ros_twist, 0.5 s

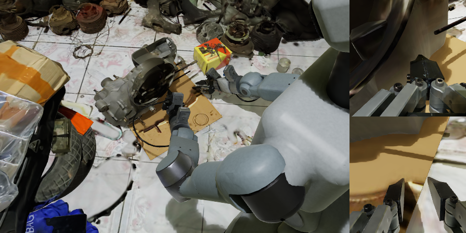R 566 -256 17, 79 23 -57, 24 -97 -5, 30. L 593 -111 95, 81 -52 -26, -58 -77 -26, 0. Camera -45 481 1321, 37 -36 -86, -70 -71 0

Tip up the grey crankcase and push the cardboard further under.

right_twist: {linear: {x: 0.000, y: 0.000, z: 0.000}, angular: {x: 0.00, y: 0.00, z: 0.00}}
right_gripper: {position: 0.030}
left_twist: {linear: {x: -0.003, y: -0.006, z: -0.011}, angular: {x: -0.03, y: -0.03, z: 0.02}}
left_gripper: {position: 0.000}
